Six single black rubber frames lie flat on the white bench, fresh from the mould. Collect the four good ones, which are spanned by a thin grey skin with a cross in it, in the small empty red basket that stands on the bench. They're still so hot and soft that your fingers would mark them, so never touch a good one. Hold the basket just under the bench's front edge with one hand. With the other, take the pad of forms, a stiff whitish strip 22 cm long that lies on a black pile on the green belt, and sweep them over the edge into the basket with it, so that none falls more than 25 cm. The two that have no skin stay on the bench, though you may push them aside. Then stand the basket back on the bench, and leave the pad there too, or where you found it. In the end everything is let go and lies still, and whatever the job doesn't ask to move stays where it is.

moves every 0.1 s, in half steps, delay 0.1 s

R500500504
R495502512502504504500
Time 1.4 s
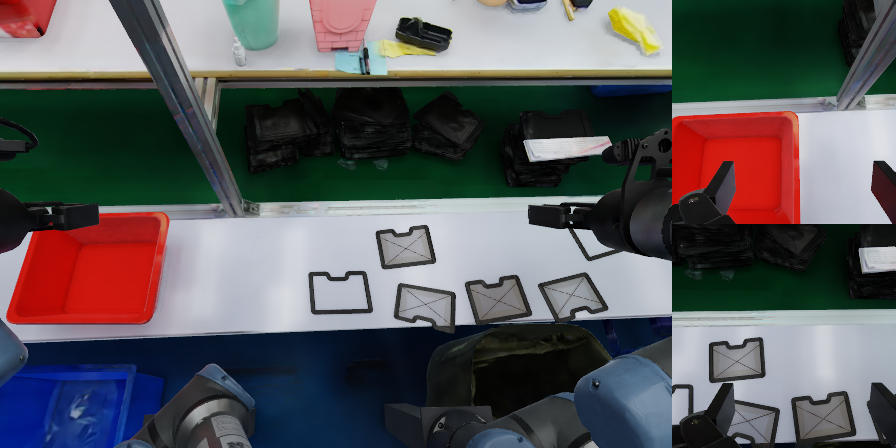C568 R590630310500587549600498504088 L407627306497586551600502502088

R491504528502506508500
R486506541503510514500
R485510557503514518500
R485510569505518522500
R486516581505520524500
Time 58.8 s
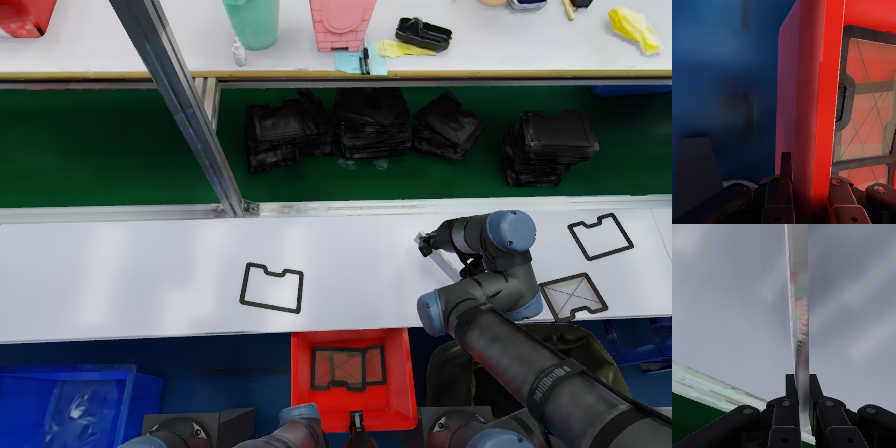C568 R563720331478593528420499439009 L520760227496590543492457590015

R726506494502552500492
R709506478502548500492
R688506467500544500492
R662504459500538500492
R630504460500530500492
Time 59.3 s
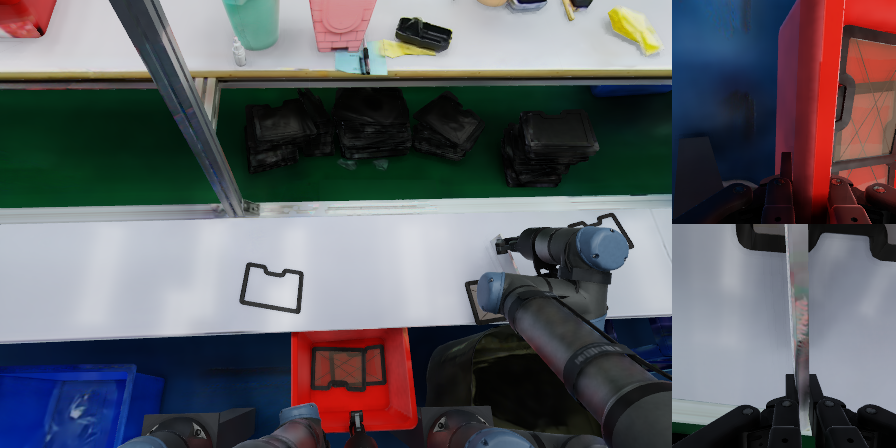C568 R617722330493593536402500480009 L520760227496590543492457590015

R596504464500522500492
R557502477500514502492
R525500489500506502492
R506500496
hold
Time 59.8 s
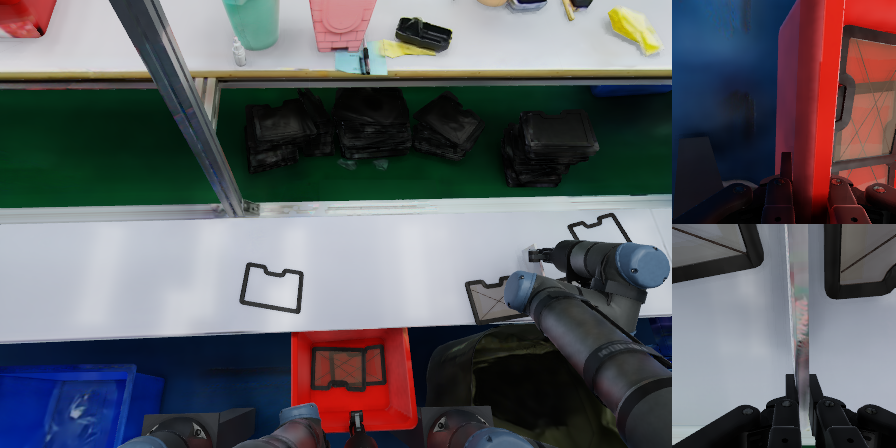C568 R634722324497593537400500493009 L520760227496590543492457590015

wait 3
R500512500
R500524500
R500524500
R498516498
R498508498
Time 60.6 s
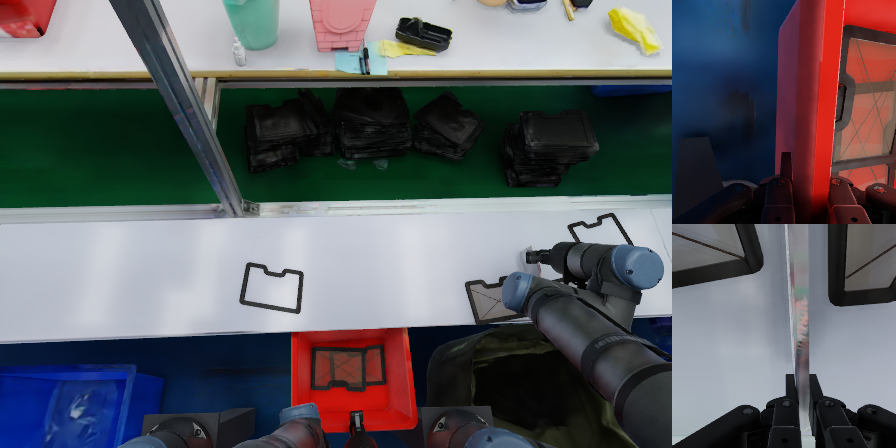C568 R634725324497593536400499493009 L520760227496590543492457590015

R486506497500504500492
R476502499500506500492
R478500499
R478500497500504500492
R474500497500504498492
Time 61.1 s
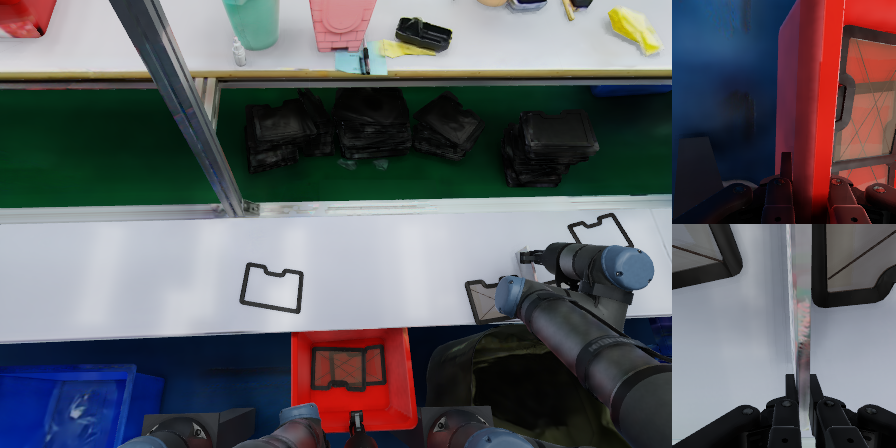C568 R631726324498593537400499496009 L520760227496590543492457590015

R466500496500506500492
R466500498500506500492
R466500498500506500492
R466500498502506500492
R466500498502506500492
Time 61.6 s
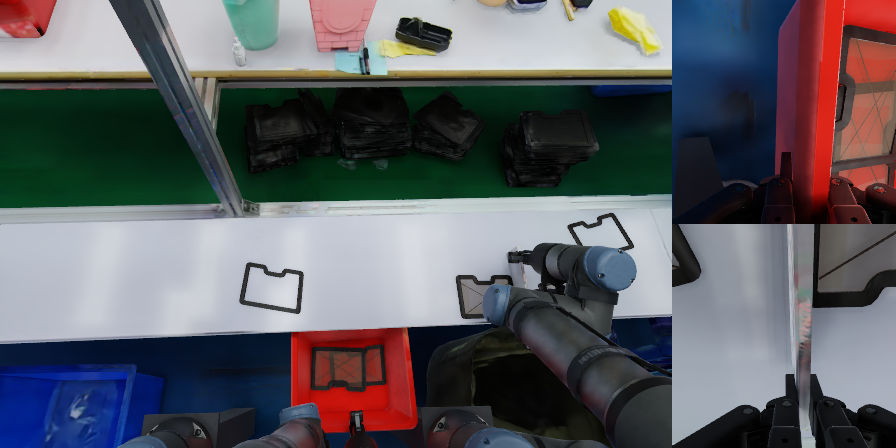C568 R624726323500593537400500500009 L520760227496590543492457590015

R474500499
R472500499
R472500499500502500492
R464500498
R466500498
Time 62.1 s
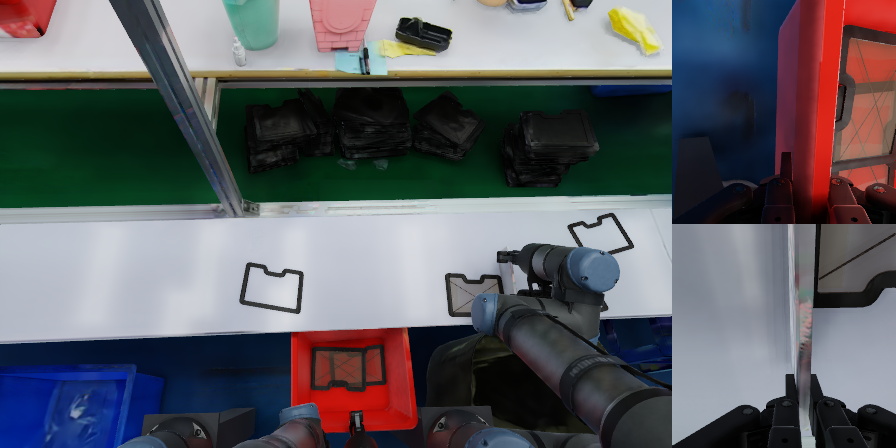C568 R617726323501593537400500503009 L520760227496590543492457590015

R466500498500502500492
R468500499
R466500498
R472500499500502500492
R472500499
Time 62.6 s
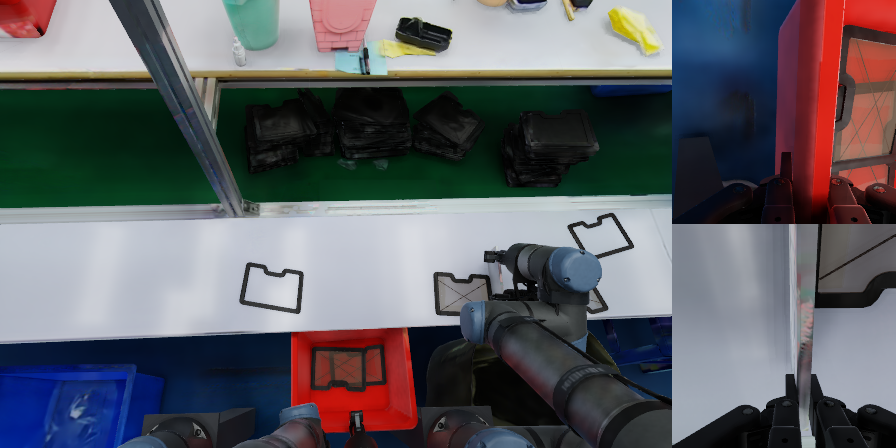C568 R610726323501593537400500504009 L520760227496590543492457590015

R472500499
R468500499
R466500498
R466500498
R466500498500502500492
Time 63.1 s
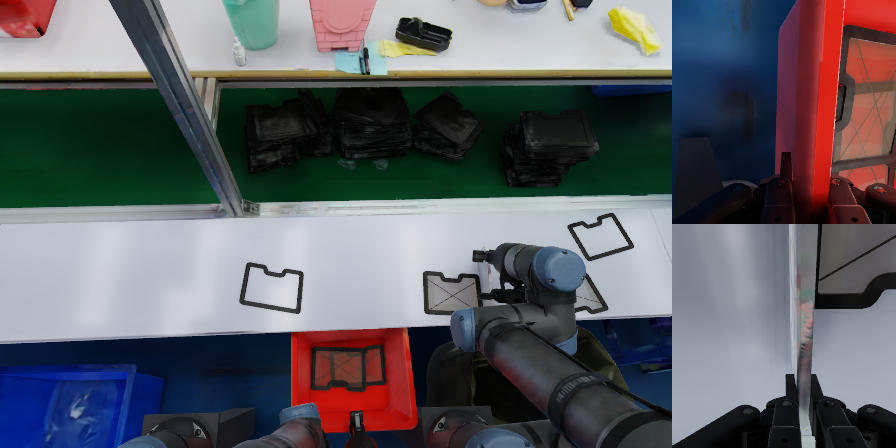C568 R603726323502593537400500505009 L520760227496590543492457590015

R468500499
R474500499
R474500499
R472500499
R466500498
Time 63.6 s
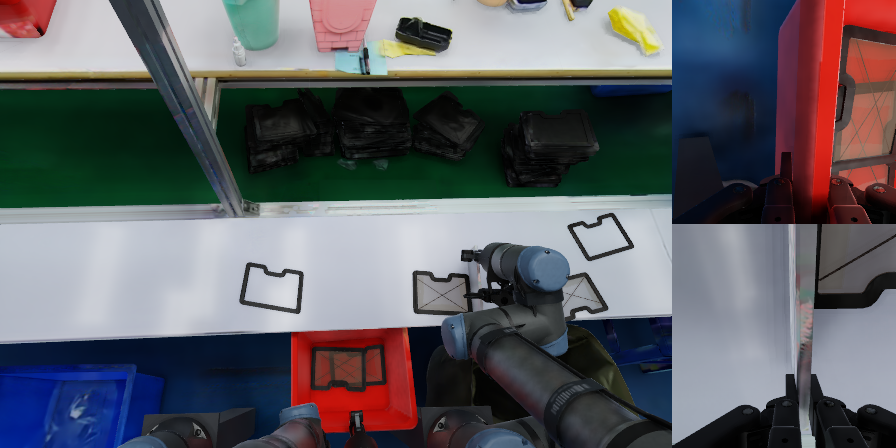C568 R596726323502593537400500506009 L520760227496590543492457590015

R466500500502498500492
R466500500
R468500501
R468500499
R474500499
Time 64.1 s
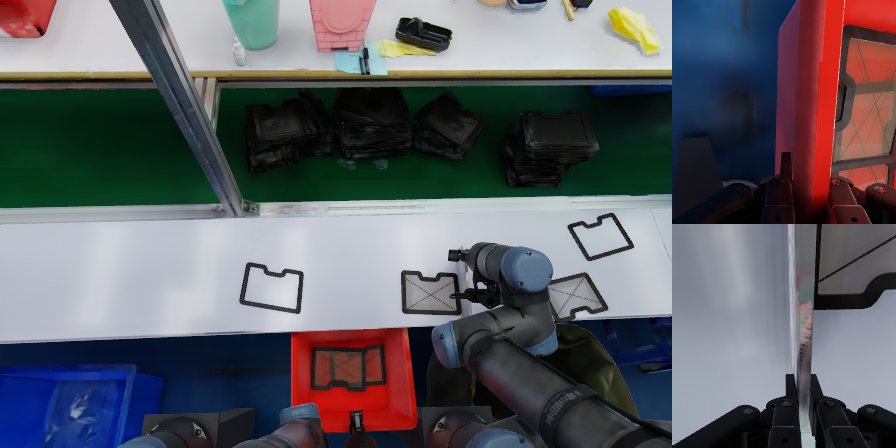C568 R589726324501592538400499505009 L520760227496590543492457590015

R472500499500498500492
R472500499500496500492
R466500498500494500492
R468500499
R468500499500496500492
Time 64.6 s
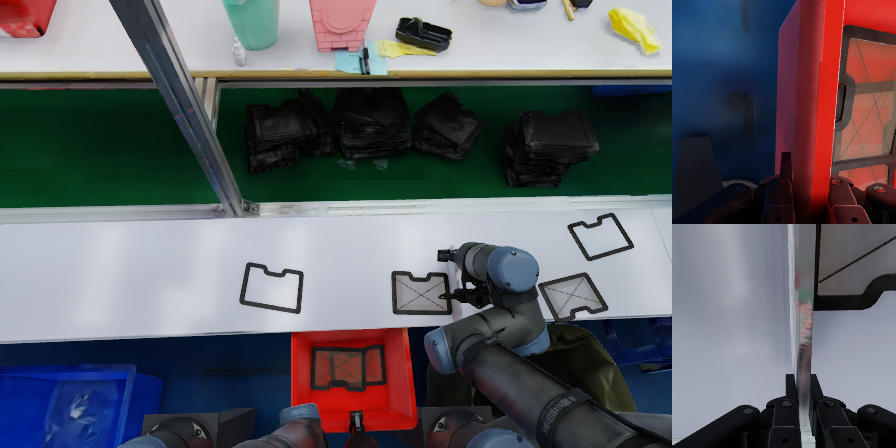C568 R582726324501592538400499503009 L520760227496590543492457590015

R468500499500496500492
R468500499
R472500499500496500492
R472500499500496500492
R470500499500494498492
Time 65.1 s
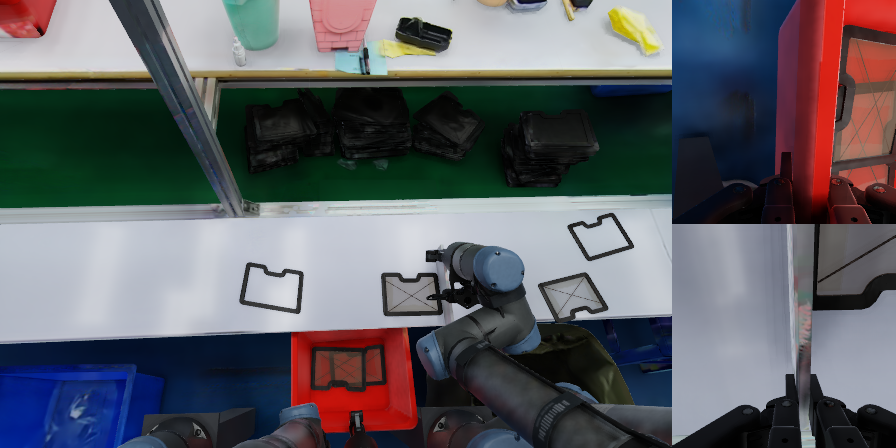C568 R575726324499592538400499499009 L520760227496590543492457590015

R466500498500494500492
R466500498500494500492
R466500500500494500492
R466500500502494500492
R468500501500494500492
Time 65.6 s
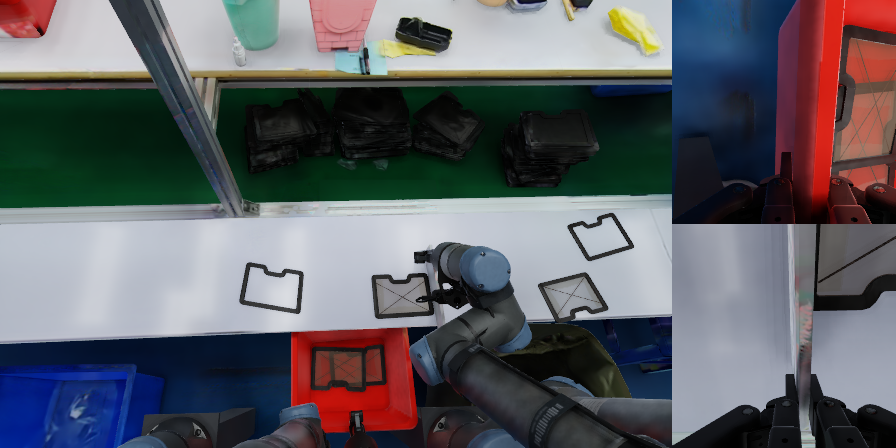C568 R567726324498592538400500495009 L520760227496590543492457590015

R474500499500494500492
R472500497500492500492
R470500497502490500492
R466500496500488500492
R466502494500488500492
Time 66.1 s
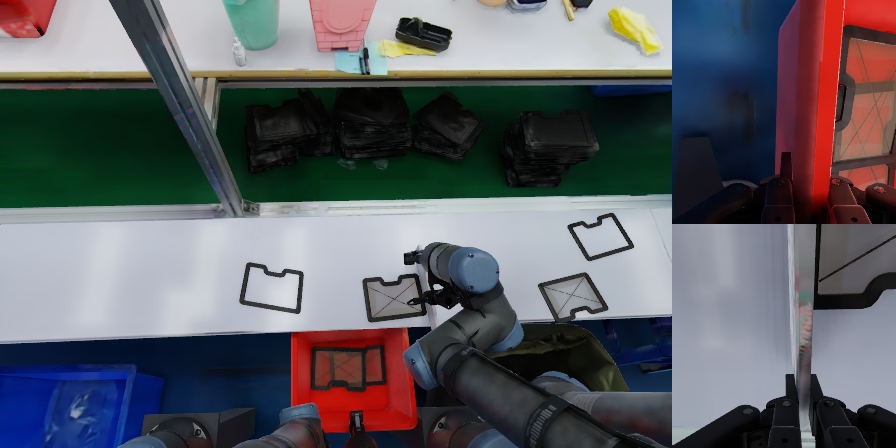C568 R560726323496592538401500489009 L520760227496590543492457590015

R466500494500488500492
R466500494500488500492
R468500495500488500492
R472500497500490500492
R470500497502490500492
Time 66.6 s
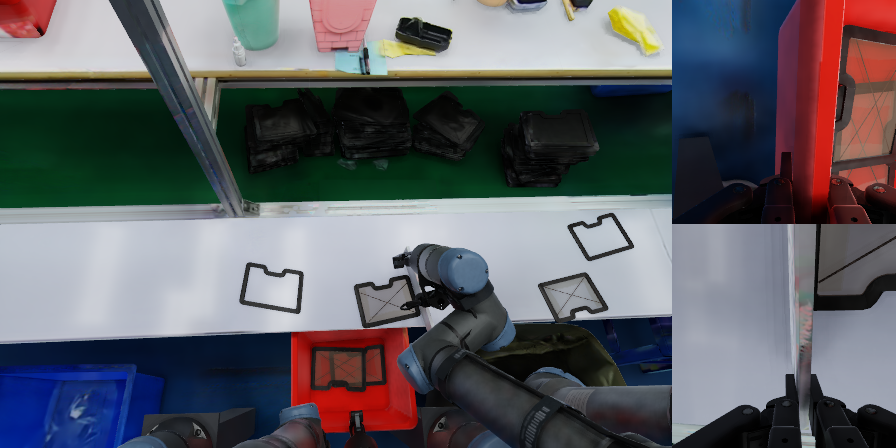C568 R554726322492592538402500480009 L520760227496590543492457590015

R470500495500488500492
R466500492500486500492
R468500493500486500492
R466500492500486500492
R464500492500486502492
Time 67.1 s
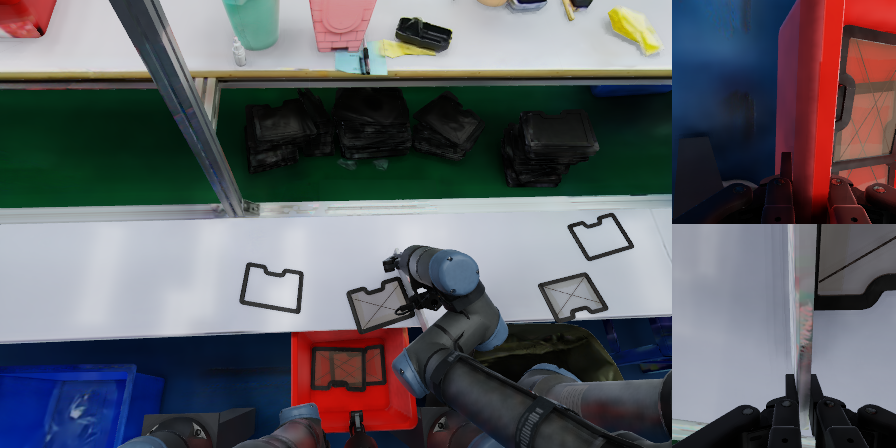C568 R546726321489592537405500470009 L520760227496590543492457590015

R476500495500490502492
R478500495500492500492
R476500493500492500492
R466500490500490500492
R466500490502490500492
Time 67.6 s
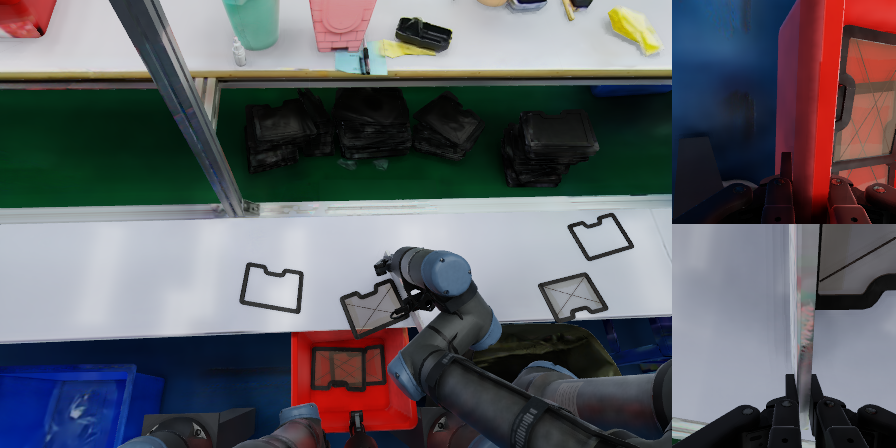C568 R540726320485592536407500463009 L520760227496590543492457590015

R466500490502490500492
R468500491500490500492
R468500489500490500492
R474500493500492500492
R474500491500492500492
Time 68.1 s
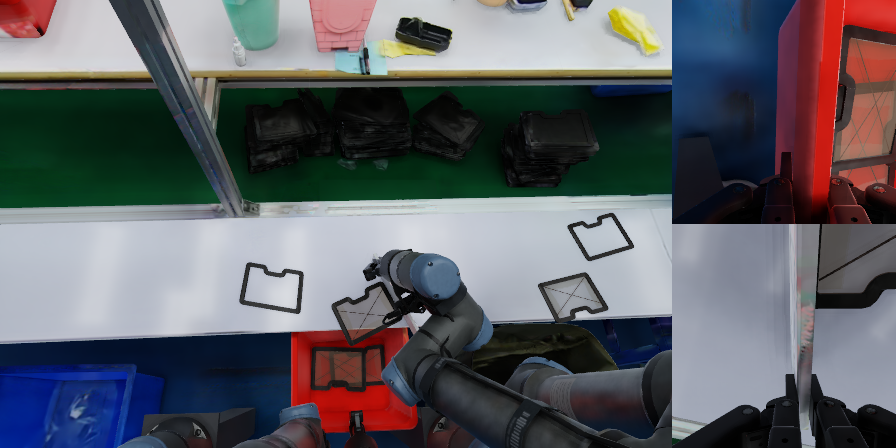C568 R534726318483592535410500456009 L520760227496590543492457590015

R477500487500494500492
R469500483500492500492
R471500483
R471500485500494500492
R471500485500494500492
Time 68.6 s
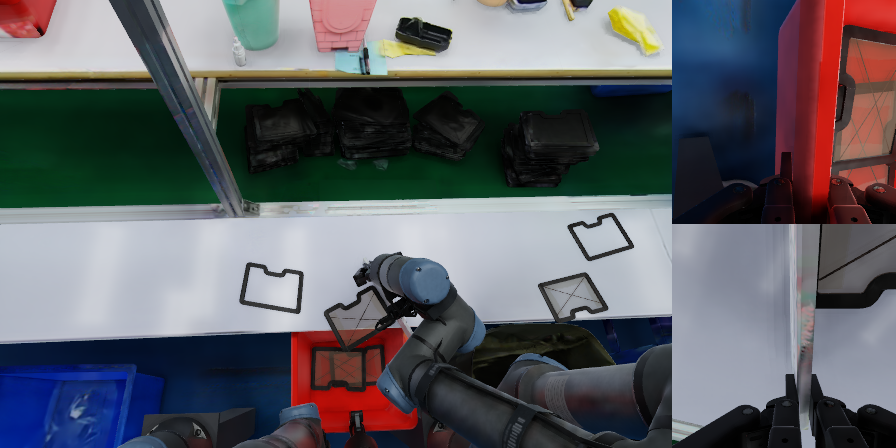C568 R527726314481592534413500451009 L520760227496590543492457590015

R473500485500492500492
R475500487
R475500485500496500492
R475500485502496500492
R473500483500494500492
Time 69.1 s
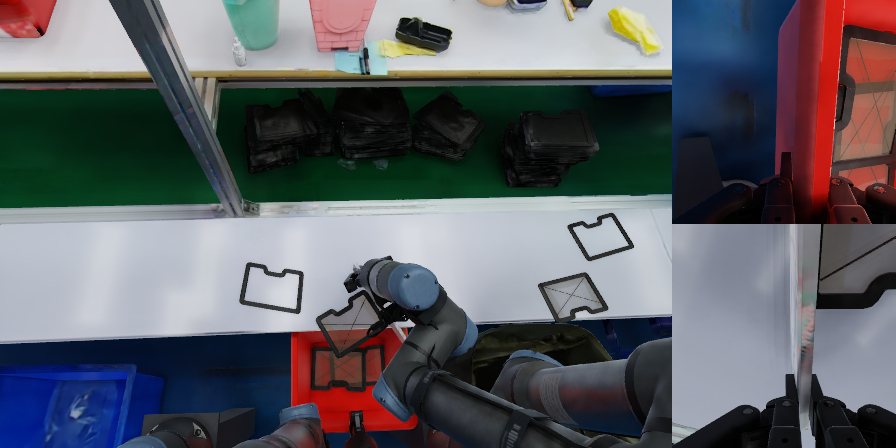C568 R521726312479592533415500448009 L520760227496590543492457590015

R473498483
R471500481500496500492
R471498481502494502492
R473500483502494502492
R479500485
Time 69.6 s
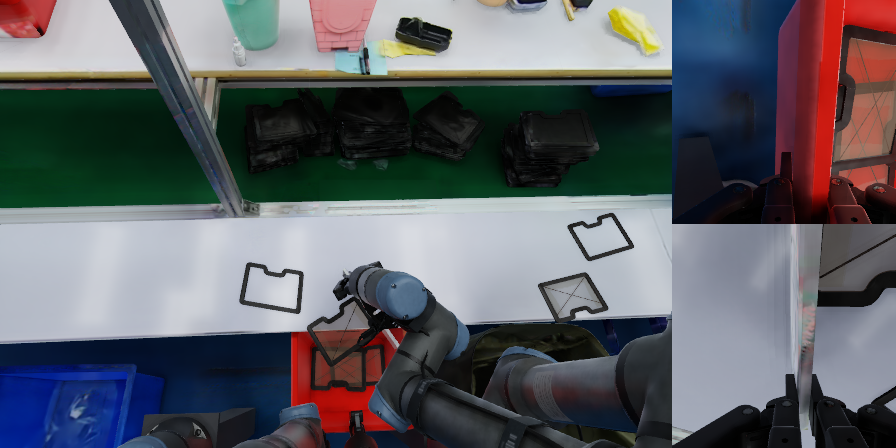C568 R514726307477592533417500444009 L520760227496590543492457590015

R477502483500496500492
R477500483
R473500481500496500492
R475500481500496500492
R475498483
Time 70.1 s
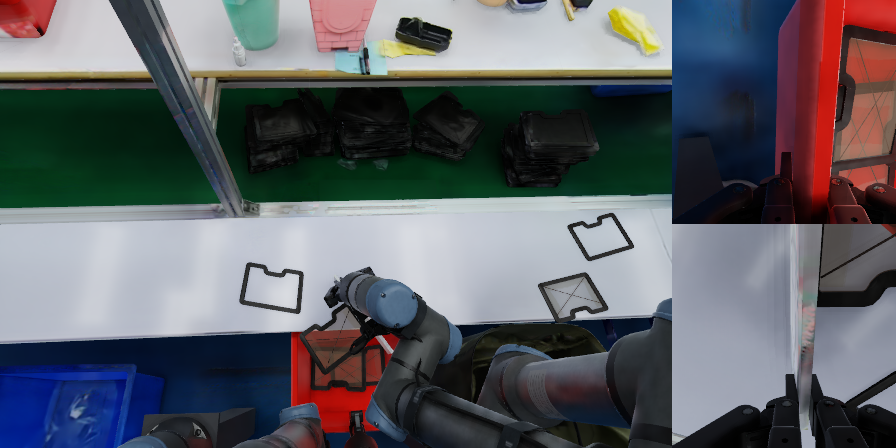C568 R509726303476592532419500441009 L520760227496590543492457590015

R479498483500496500492
R481498485
R483500487500496500492
R484500491
R492470496
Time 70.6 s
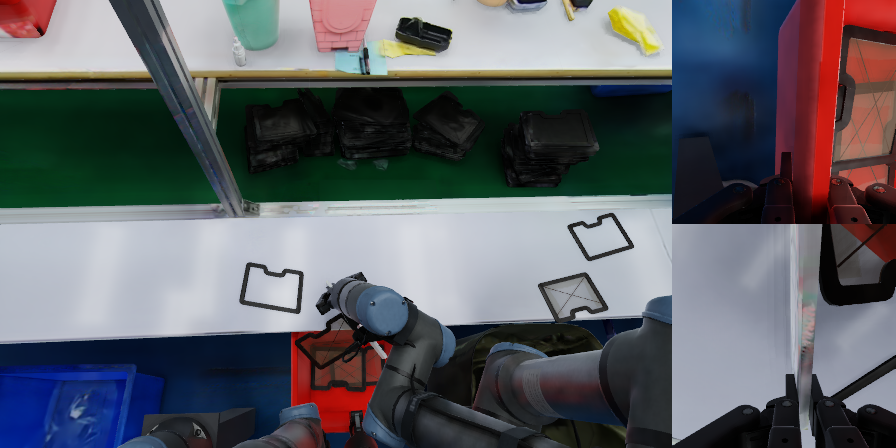C568 R505726300476592531421500439009 L520760227496590543492457590015

R496438498
R498444500
R498476500
hold
hold
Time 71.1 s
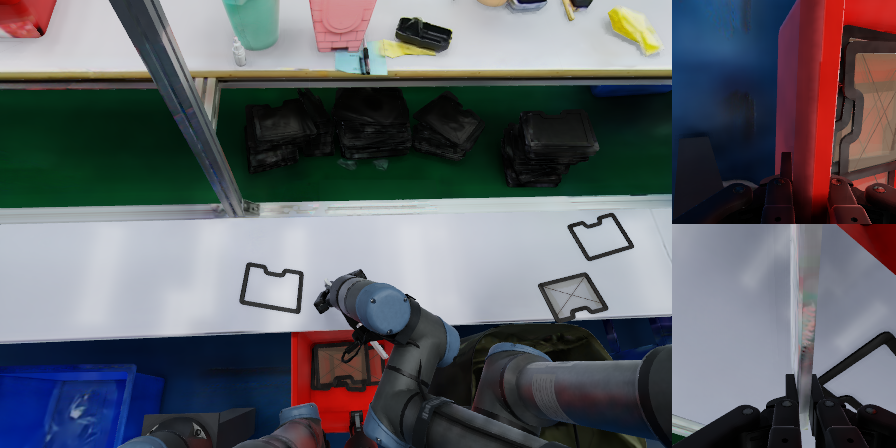C568 R504718299475592531421500439009 L520760227496590543492457590015

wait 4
R504500504
R513502515
R527502531498504498492
R542502548498506496492
R559502563496508496492
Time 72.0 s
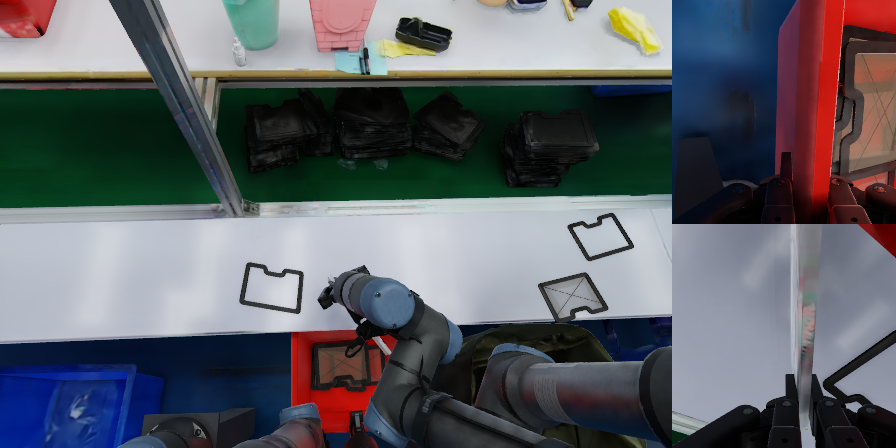C568 R506719303476592531420500440009 L520760227496590543492457590015

R577504574496506496492
R594504582496508496492
R610504589496510494492
R630504592494512496492
R648504593494512498492
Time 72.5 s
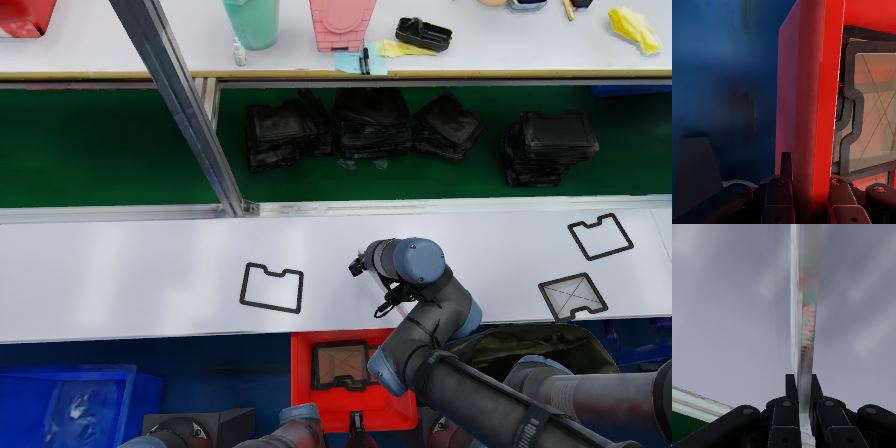C568 R527719321482594530416501445009 L520760227496590543492457590015

R666506588494512500492
R684506581496512500492
R701506569496514500492
R714504556498514502492
R722504538498514502492
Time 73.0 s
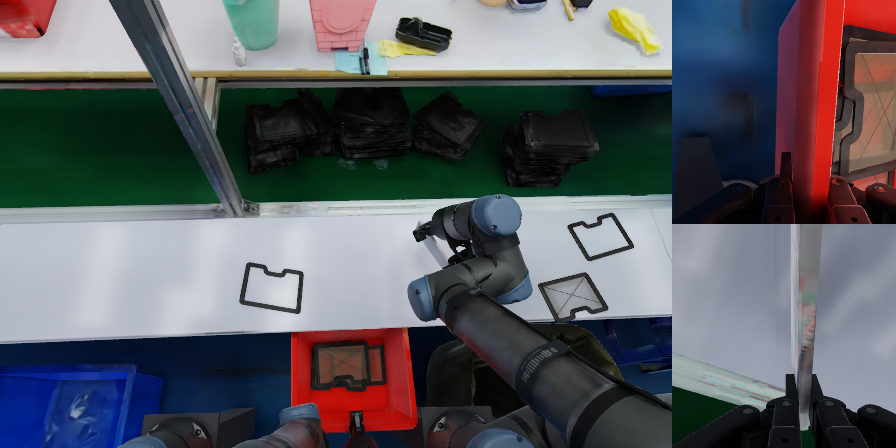C568 R568720340485595529411500454009 L520760227496590543492457590015

R731504521500514504492
R734506501502514504492
R733506483504514504492
R728504462504514502492
R719504448504514502492
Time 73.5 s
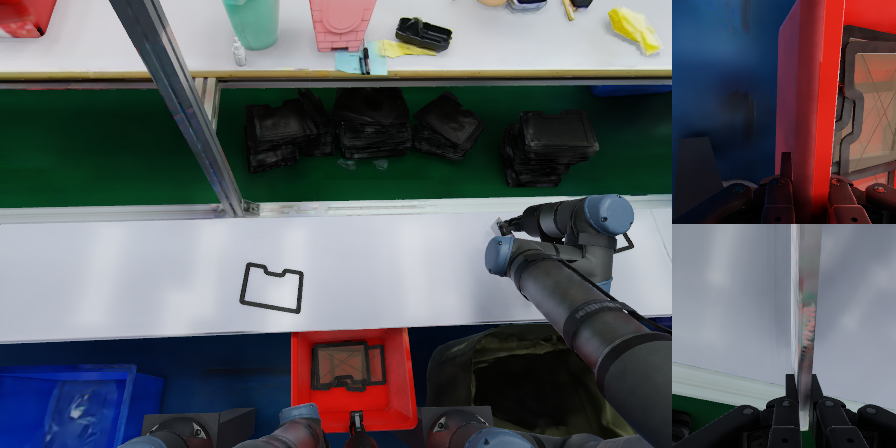C568 R621721342486594531407498464009 L520760227496590543492457590015

R705504433506512502492
R688504425508512502492
R668502420508510500492
R646502421506510500492
R622502425506508498492
